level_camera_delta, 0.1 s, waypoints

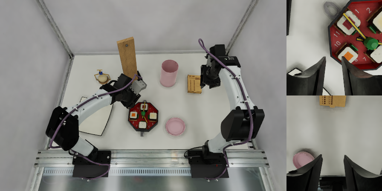R 304 762 486, 2 93 36, 100 1 -7, 37. L -92 853 434, 41 87 28, 61 -3 -79, 28. Camera 970, -3 87 49, 100 3 0

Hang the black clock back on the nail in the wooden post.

R516493504499496498501 L513506514507494495499
